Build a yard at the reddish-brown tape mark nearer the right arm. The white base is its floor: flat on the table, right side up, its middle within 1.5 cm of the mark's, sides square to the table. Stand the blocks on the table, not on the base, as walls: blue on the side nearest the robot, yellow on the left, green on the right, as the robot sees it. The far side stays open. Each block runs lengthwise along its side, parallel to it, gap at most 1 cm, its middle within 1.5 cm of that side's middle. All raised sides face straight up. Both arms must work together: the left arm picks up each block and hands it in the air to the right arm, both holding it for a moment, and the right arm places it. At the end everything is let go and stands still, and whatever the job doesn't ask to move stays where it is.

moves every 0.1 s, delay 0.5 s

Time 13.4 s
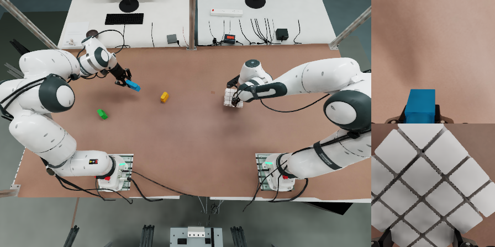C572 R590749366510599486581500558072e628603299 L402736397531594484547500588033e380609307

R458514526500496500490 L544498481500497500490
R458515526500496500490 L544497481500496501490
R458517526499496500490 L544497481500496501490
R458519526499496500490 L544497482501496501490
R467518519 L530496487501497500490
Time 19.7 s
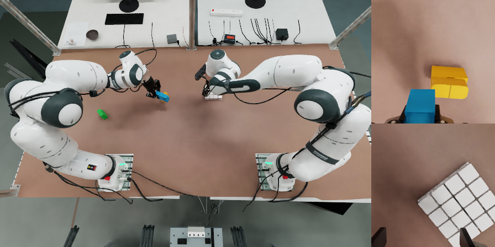C572 R537738383501600502562498578090e613615309 L452739377531594485543500590032e393605299

R453482493504496507500
R453484494504496507500
R451486495504496507500
R450488497504496508500
R449490498503496508500
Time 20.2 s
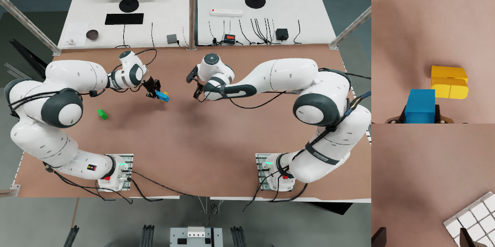C572 R520734378491599508558499582090e610615307 L452739377531594485543500590032e393605299

R449491498503496508500
R448491499503496508500
R448490499504496508500
R447490499504496508500
R450490499503496507500
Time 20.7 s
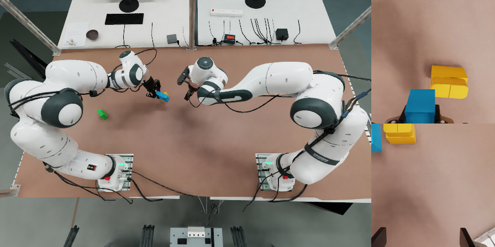C572 R504728374481597513553499585090e606616305 L452739377531594485543500590032e393605299

R455491500503496506500
R462492502502497506500
R473494505502498504500
R478495506501499504500
R481495506501499503500
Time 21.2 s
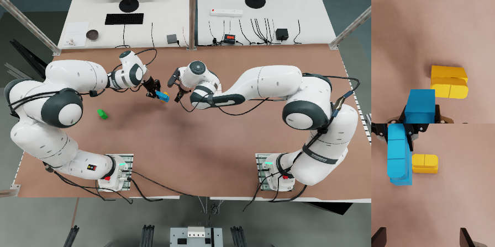C572 R486725371472595516548499588090e601619305 L452739377531594485543500590032e393605299

R481495505501499503500
R482495504501499503500
R483495503500500503500
R484495504500500503500
R484495504
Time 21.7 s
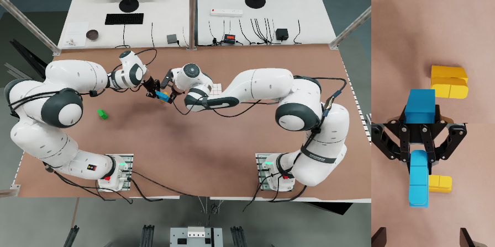C572 R476723369466592517544499590090e597623305 L452739377531594485543500590032e393605299

R484495504501500503500
R487496505
R491497505
R494498506
R495498507
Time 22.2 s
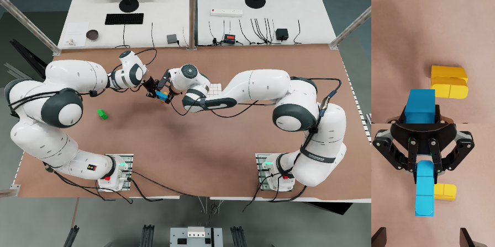C572 R471722368464592518543499590090e595625306 L452739377531594485543500590032e393605299

R495497507
R495497507
R496498506
R498499504
hold
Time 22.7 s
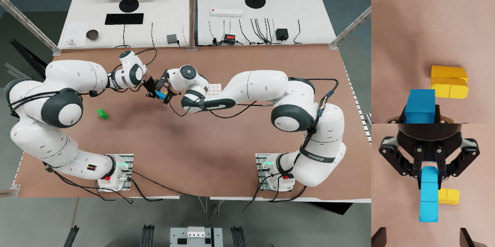C572 R469722368463591518543499590090e594626306 L452739377531594485543500590032e393605299

hold
hold
R501499499
R501500499
R502500499
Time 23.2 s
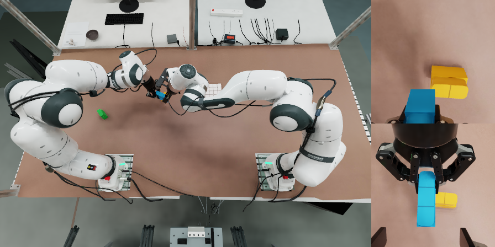C572 R468721369462590519543499590090e594627306 L452739377531594485543500590032e393605299

R502500499
R502501499
R502501499
hold
hold
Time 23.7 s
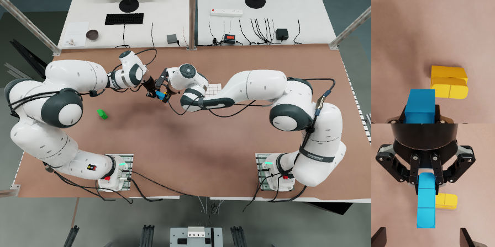C572 R467721370461590519543500590090e594627306 L452739377531594485543500590032e393605299

R498505500500499499475
R496510502500499499475
R491517504500499500477
R487522506500500500494
R484522507
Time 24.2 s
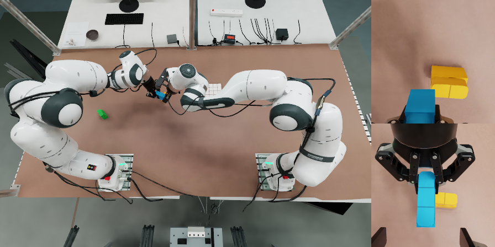C572 R468721370462590519543500590090e594627307 L452739377531594485543500590032e393605299

R483520507
R484516506
R487512506
R489509506
R490508506
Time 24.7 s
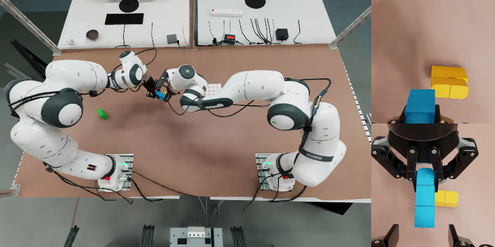C572 R467726370463591518543500590065e592630308 L452739377531594485543500590032e393605299

R491508506
R491508505
R492507505
R494505504
R495502504
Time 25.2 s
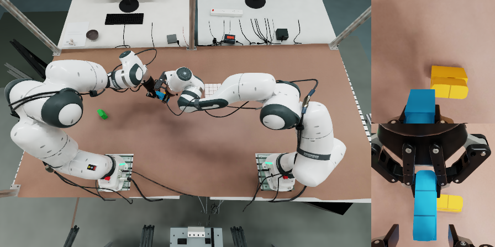C572 R464732371462591517543501590065e589636310 L452739377531594485543500590032e393605299

R496501503
R497500503
R497500503
R497500502
R498501501
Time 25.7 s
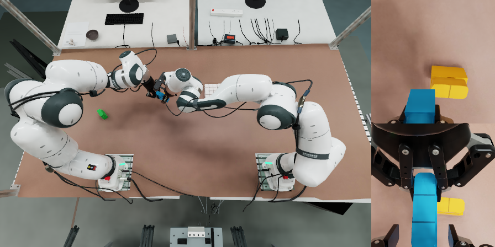C572 R462734372462591517543502590065e588639310 L452739377531594485543500590032e393605300

hold
hold
hold
hold
hold
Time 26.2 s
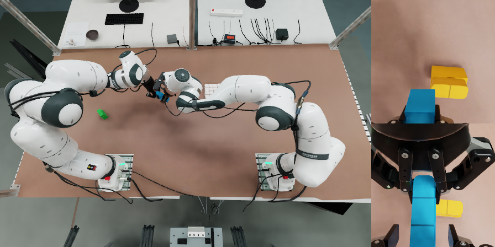C572 R461734373462591518543500590065e587639310 L452739377531594485543500590032e393605300

R500499499499500501460
R500499499499500501460
R500499499499500501460
R500499499499500501460
R500499499499500500469
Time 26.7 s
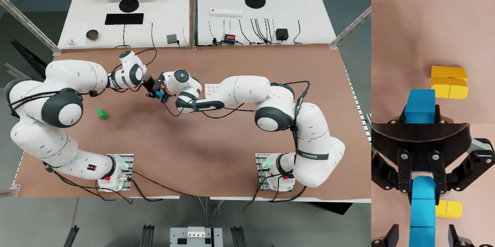C572 R461734373463591519543499590065e586640309 L452739377531594485543500590032e393605300

R500499499499500500469
R500499499499500500469
hold
hold
hold
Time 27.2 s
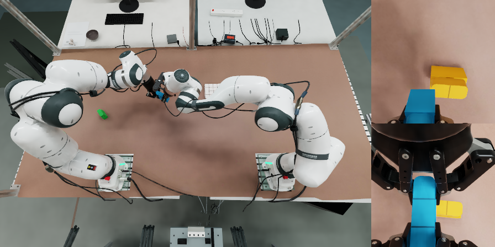C572 R461734373463591519543499590032e586640309 L452739377531594485543500590032e393605300

hold
hold
hold
hold
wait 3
L500500500500499501532
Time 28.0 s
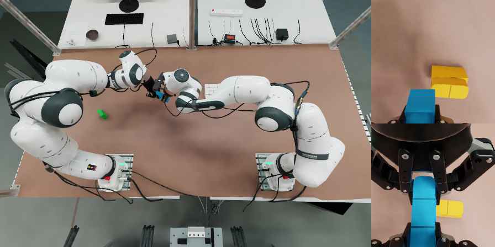C572 R461734373463591518543500590032e586640309 L452739377531594485543500590032e393605300

L500500500500499501532
L500500500500499501532
L500500500500499501524
R500502499 L500500500500499501511
R500502498
R500502498
R500502499
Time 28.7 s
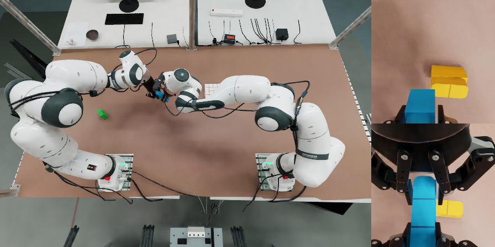C572 R461734373462591518543500590032e587640309 L452739377531594485543500590047e393605300

R501502499
R500502499
R500502499
hold
R503501499 L496495501
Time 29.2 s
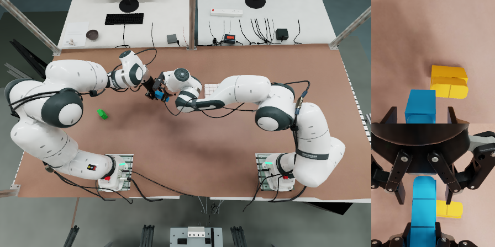C572 R461734373462591518543500590032e587640310 L452739377531594485542501591065e393605300

R506500498 L495489502
R516500494 L492479504
R526498489501499501490 L488469505
R539496490501497501490 L485463503500506500500
R551493491501496500490 L483462502499510500500
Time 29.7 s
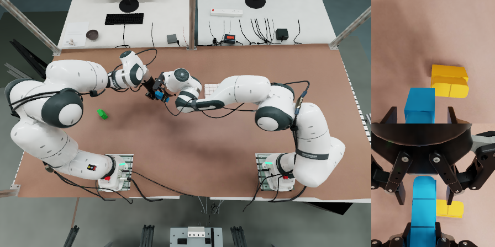C572 R461734372463591518543500590032e587640310 L452739377531594485542501591065e393605299

R559490494501495500490 L486467501499516500500
R561489495500495500490 L489474502499521499500
R561489495500494500490 L495485504499524499500
R560490494500494500490 L500493506499525499500
R558490494500494501490 L504502507499526498500
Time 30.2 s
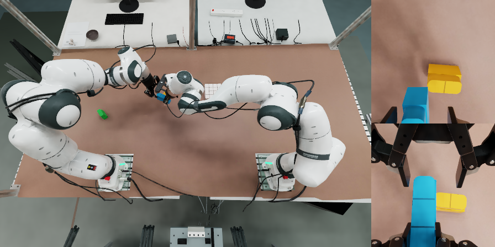C572 R465737370462591517541500591032e589636310 L451733379530594485544500590065e393604298

R557491494500495501490 L507509508498526498500
R556491495500495501490 L510514507498526498500
R556491496501495501490 L511515507498526499500
R556490497501495501490 L512514506498526499500
R556490497501495500490 L511513506497526499500
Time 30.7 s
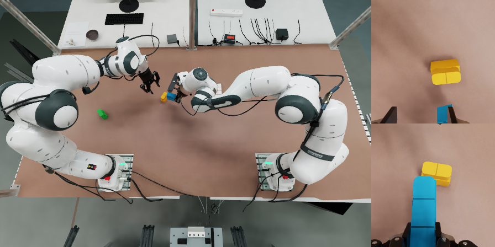C572 R484736371461591514534500594032e601626312 L448725380525595480564500577065e392603297

R555490498501495500490 L511512505497526498500
R555490498501495500490 L510511506497526498500
R554490499501495501490 L509512506498526498500
R554491499502495501490 L509512505498526498500
R554492500502495501490 L509512504498526498500
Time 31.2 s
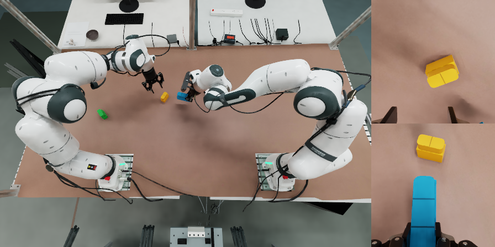C572 R501735372460591510527501596032e614618313 L451730382517595473584501555065e394608304

R554493500502496500490 L509511504497526499500
R553494500502496500490 L509511504497527499500
R553495500502496500490 L510511505497527499500
R553497499502496499490 L510512505497526498500
R554499499502496499490 L509512504497526498500
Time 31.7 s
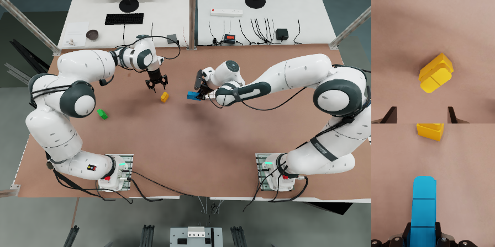C572 R519734374458591506518502598032e627614313 L454734384508595469596501528065e397614311

R553502499502495498490 L509512504497526498500
R552505499502495498490 L508512504497526499500
R538503498501497498490 L506508503497519499500
R528510497501497498490 L506507503497518499500
R519515496 L505506502497517499500
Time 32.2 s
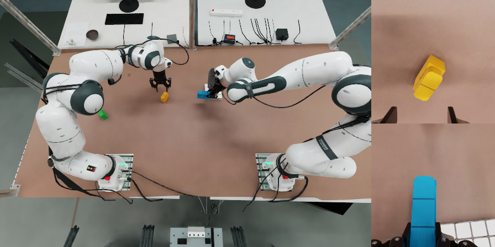C572 R537734376456590503511502599032e640611312 L457739385498595468600502497065e401620316

R514518496500497499490 L504506502497517499500
R510520498 L504505501497516499500
R506519500 L504505501497514499500
R502518501 L503504500496512499500
R499515502502499500490 L502503500496510499500
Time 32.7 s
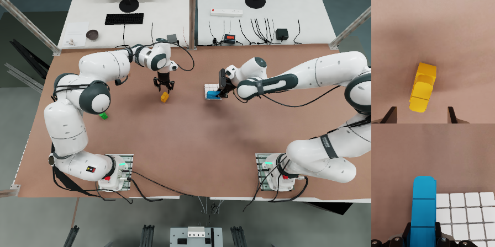C572 R552737377457590502505500600032e649610312 L459743386490595470596502473065e405625319

R498513503503499500490 L502503500497509499500
R498512504503499500490 L502503500497509499500
R499511506503499500490 L502503500497508499500
R499511506503499500490 L502502500497508499500
R499508507503499500490 L502502499497507500500
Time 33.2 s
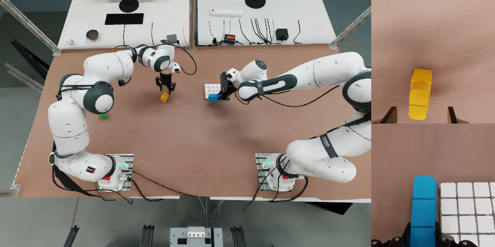C572 R555743375458591499502503600031e650612314 L461745387485595471591502459065e407628320

R499504507503500500490 L501501499497506500500
R498502507503500500490 L501500498497504499500
R499501507503500500490 L500499498497504499500
R499500507503500500490 L499499499497504499500
R499501507503500500490 L500499499497503499500
